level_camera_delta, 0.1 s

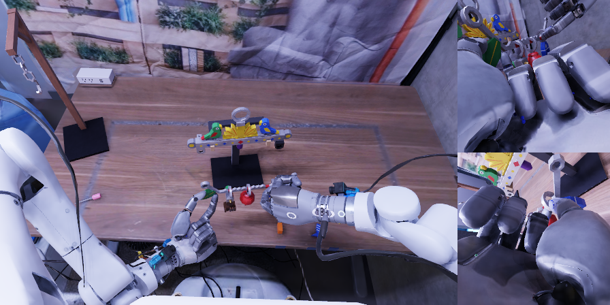R 116 663 358, -17 47 87, 99 7 16, 1, tips -41 -160 232, -42 -168 234, -19 -135 143, 4 -133 146, 21 -137 140. L -50 658 338, 50 -67 55, 76 64 10, 22, tips -78 151 215, -80 184 217, -35 141 113, -14 141 110, 7 145 107. Camera 881, 0 81 58, 100 0 0

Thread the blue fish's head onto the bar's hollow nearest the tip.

R494503499498501509499t500500500i500501500m500500500r500500500 L500500500500500500478t500499500i500501500r500500500l500500500
